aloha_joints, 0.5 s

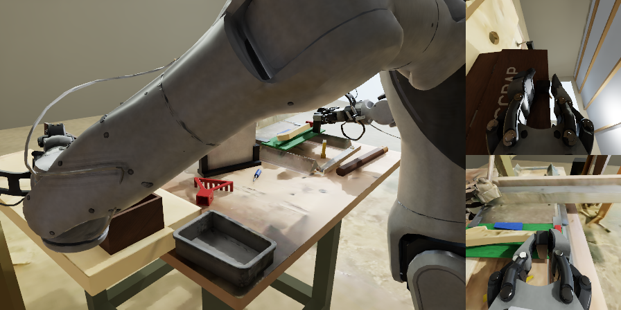R joints -66 -15 31 -127 -16 48 -18, 440 -266 106, 97 5 -25, 5 -100 0, 20. L joints 47 4 -14 -74 -102 -42 -38, 454 597 228, 97 -26 -3, 0 -11 99, 25. Camera -155 789 427, 64 -67 -37, -73 -69 0
[0.820, 0.066, -0.248, -1.285, -1.789, -0.729, -0.656, 0.21, -1.150, -0.270, 0.541, -2.220, -0.273, 0.840, -0.320, 0.16]

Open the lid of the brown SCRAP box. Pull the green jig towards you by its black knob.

[0.821, -0.002, -0.226, -1.158, -2.008, -0.661, -0.850, 0.11, -1.155, -0.266, 0.541, -2.225, -0.271, 0.841, -0.326, 0.00]
